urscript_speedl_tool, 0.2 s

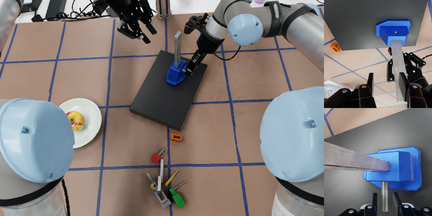R 65 723 479, -43 87 -24, 44 43 79, 26. L -69 558 505, 54 79 -29, 48 0 88, 40. Camera 808, -5 91 41, 100 5 0

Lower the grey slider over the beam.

speedl(in_tool([-0.016, 0.000, -0.025, -0.04, -0.01, -0.02]), a=5) # right
rq_move(182) # right
speedl(in_tool([0.000, 0.000, 0.000, 0.00, 0.00, 0.00]), a=5) # left
rq_move(142) # left
